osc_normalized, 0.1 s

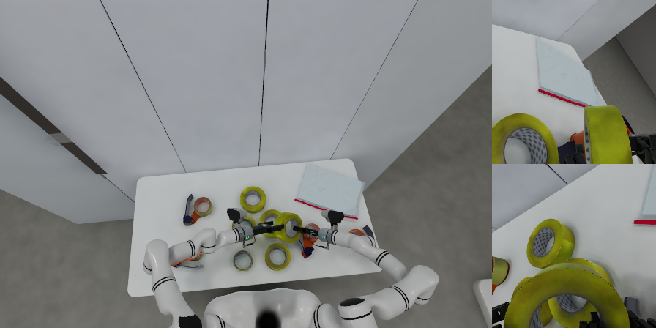R 345 -197 117, 39 54 -75, -2 -80 -59, 29. L 354 -88 180, 24 -84 -48, -42 -54 73, 61. Camera 59 47 1397, 45 -2 -90, -8 -100 -2

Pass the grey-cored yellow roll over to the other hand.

[0.000, 0.000, 0.000, 0.000, 0.000, 0.000, 1.00, 0.001, -0.011, -0.004, 0.000, 0.000, 0.000, -1.00]
